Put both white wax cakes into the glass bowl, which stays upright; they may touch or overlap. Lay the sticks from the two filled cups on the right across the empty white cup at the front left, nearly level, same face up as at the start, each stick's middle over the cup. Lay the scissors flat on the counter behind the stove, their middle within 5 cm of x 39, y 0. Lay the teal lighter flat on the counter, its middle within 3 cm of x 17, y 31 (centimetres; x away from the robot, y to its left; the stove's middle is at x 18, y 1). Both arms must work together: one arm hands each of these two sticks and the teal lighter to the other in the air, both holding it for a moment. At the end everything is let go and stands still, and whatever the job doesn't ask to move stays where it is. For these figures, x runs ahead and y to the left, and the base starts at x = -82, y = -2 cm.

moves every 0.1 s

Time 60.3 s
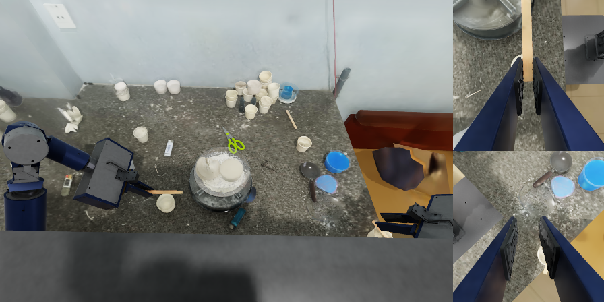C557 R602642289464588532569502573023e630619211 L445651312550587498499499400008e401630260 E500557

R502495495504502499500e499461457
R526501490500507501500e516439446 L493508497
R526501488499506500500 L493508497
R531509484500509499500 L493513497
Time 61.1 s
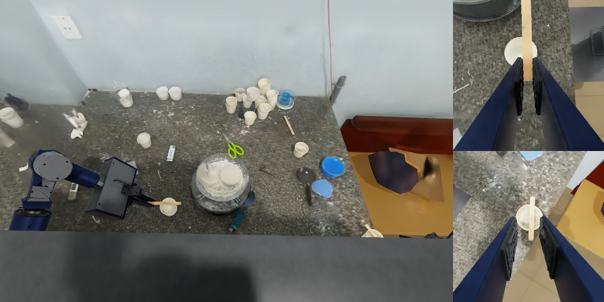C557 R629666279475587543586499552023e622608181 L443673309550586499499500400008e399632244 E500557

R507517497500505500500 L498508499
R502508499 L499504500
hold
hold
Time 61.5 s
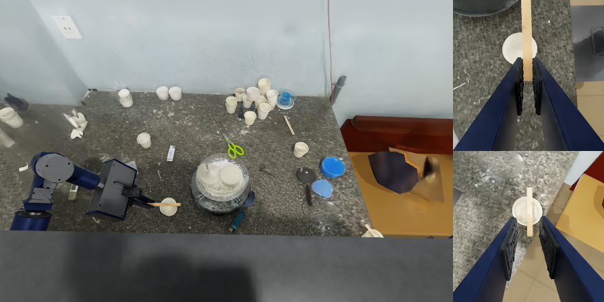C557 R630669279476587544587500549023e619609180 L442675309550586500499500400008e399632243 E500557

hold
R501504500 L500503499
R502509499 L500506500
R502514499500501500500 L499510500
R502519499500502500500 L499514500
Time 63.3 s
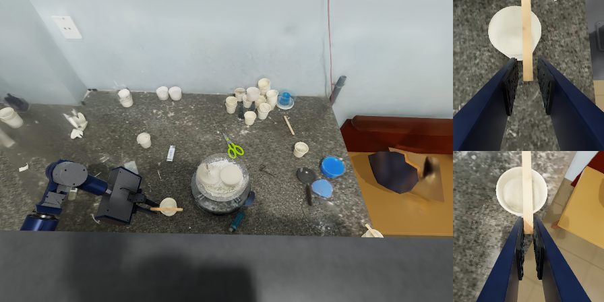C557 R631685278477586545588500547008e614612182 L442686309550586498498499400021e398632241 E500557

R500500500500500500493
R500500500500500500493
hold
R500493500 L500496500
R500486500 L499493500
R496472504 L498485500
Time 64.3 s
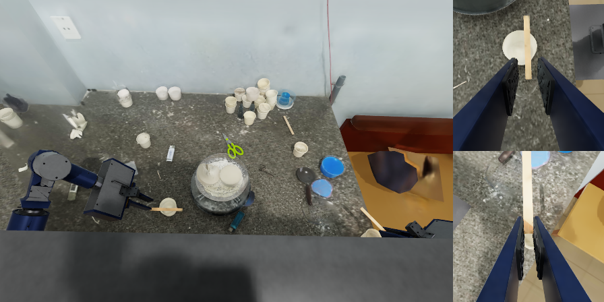C557 R622668287472586542584500555008e624612187 L441674309550586499498500400020e398632244 E500557

R459479541500486499492 L505469503
R456481539501485499492 L510471505
R453482537501485500492 L515473506
R449483531500486500492 L520476507
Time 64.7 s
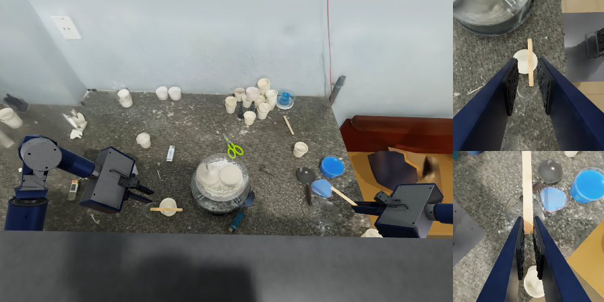C557 R602660304464586535570501571008e638617211 L445662311550587498498499400020e400631252 E500557

R446485526500486499492 L522479508
R443489519501486499492 L524480508
R442490515501486500492 L525481508501499501500
R440492510500486500492 L525482508e512495519
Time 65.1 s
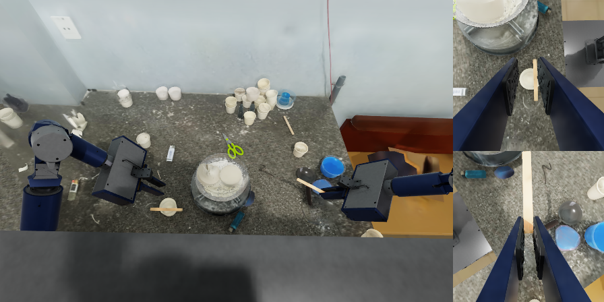C557 R577655313458587526553500585008e639619236 L455654314549587499499500400020e407630260 E500557

R438493507501486500492 L524482508e511494519
R438494506501486501492e467507544 L524482508
R438494505500486501492e463505543 L525482508
R438494505500486500492 L526483507
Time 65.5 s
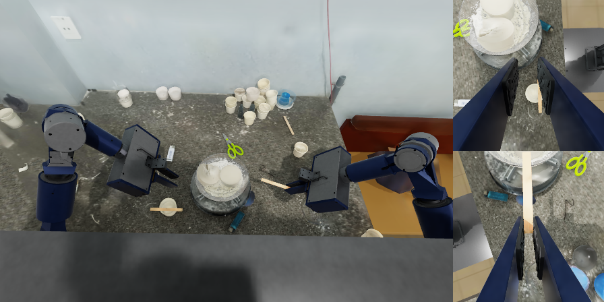C557 R548653316453587516532500595008e623623257 L467645317549587500499500400020e415627269 E500557

R437493505500486500492 L527484506
R437493505500486500492 L528486506
R437494505501486500492 L529489505
R444494504501488501492 L527493503
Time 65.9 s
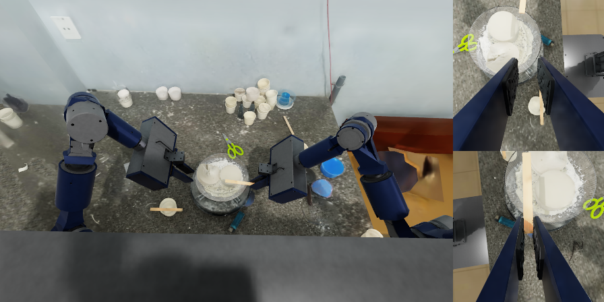C557 R521651318451587505512500599008e603622272 L479640319549587499499500400020e422624274 E500557

R451494504500489501492 L524496502
R466496503500492500492 L517498500
R480497502500496500492 L510499500
R491499500 L504500500
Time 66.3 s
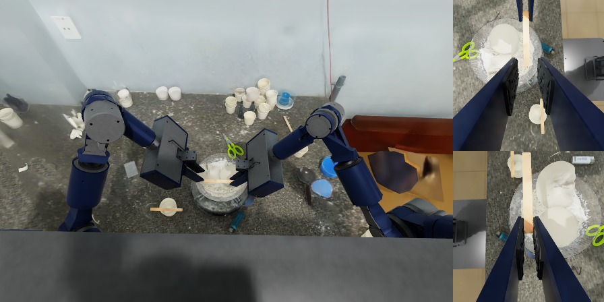C557 R508650319450587500502501600008e593619278 L485640319549587499498500400020e426622275 E500557

hold
hold
hold
L502503501500500499506
L504508501500500499506
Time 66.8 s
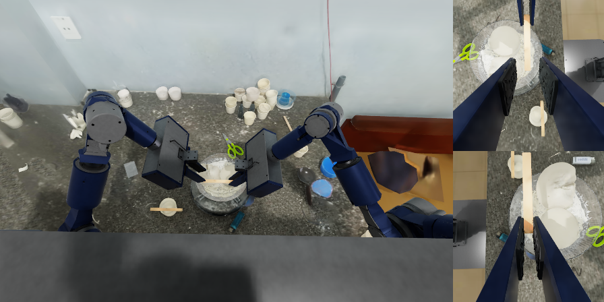C557 R508650319450587500502501600008e593619278 L486640319550587500499500400025e426623274 E500557

L505514500
L507518501
L506518500
L505515499
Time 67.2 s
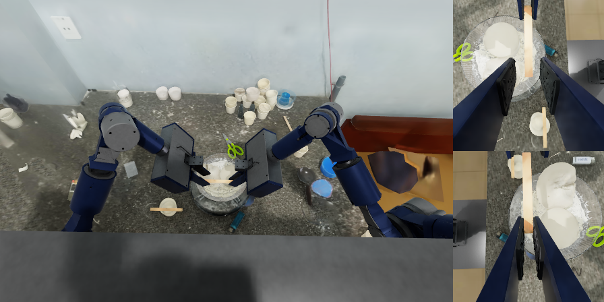C557 R508650319450587500502501600008e593619278 L489647320550587500499500400026e425624271 E500557

L503510500
L501506500
L501503500
hold
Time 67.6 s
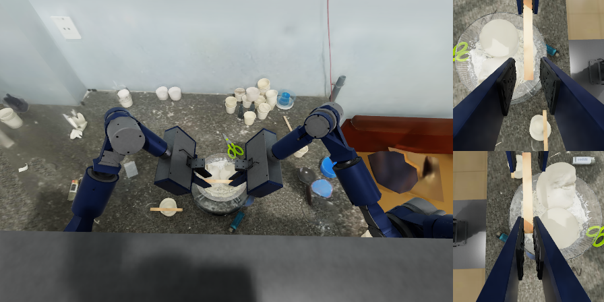C557 R508650319450587500502501600008e593619278 L490650320550587499499500400026e425625270 E500557

hold
hold
L499500500500500500474
L499500500500500500474
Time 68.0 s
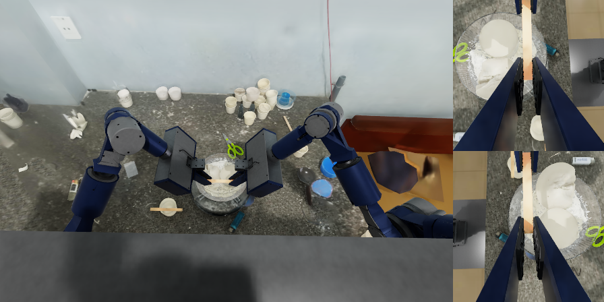C557 R508650319450587500502500600008e593619278 L490650320550587499498500400008e425625270 E500557

L500500500500500500493
L500499500500500500493
L500499500500500500493
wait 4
R500499500500500500526
R500500500500500500526
R500500500500500500513
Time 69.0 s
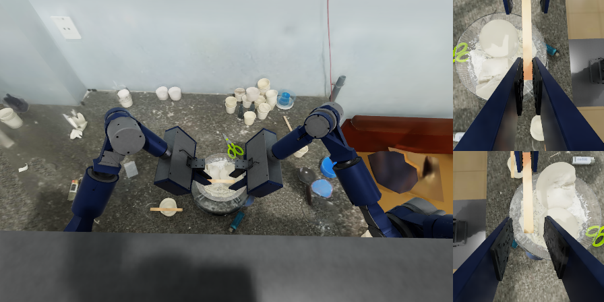C557 R508650319450587500502501600033e593619278 L490650320550587499498500400008e425625270 E500557

hold
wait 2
R507498500 L497500500
R513497500 L494500500
R521497496500503499500 L487499500
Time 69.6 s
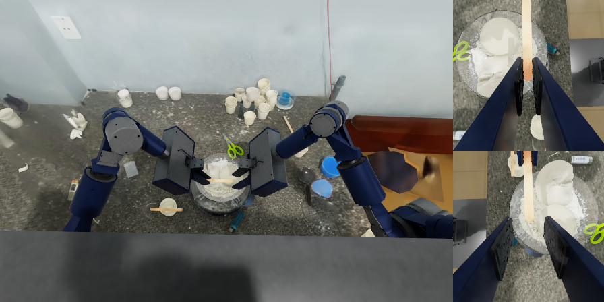C557 R510649319450587501502500600033e594619278 L489650320550587500499500400008e424625270 E500557

R528497492499507499500 L481498499
R519500490496518497500 L476499499
R508503490495527495500 L473500499
R502503490495528495500 L472502498
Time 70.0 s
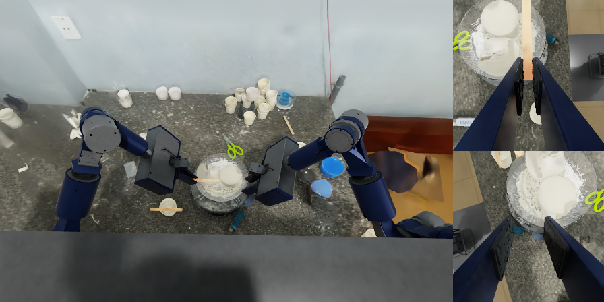C557 R519649315457590510534505594033e596623271 L477650320550586500499500400008e418627268 E500557

R500504490495529495500 L472503497
R499504489495529495500 L472502496
R499503489494528495500 L473502496
R498503490494529496500 L473504497
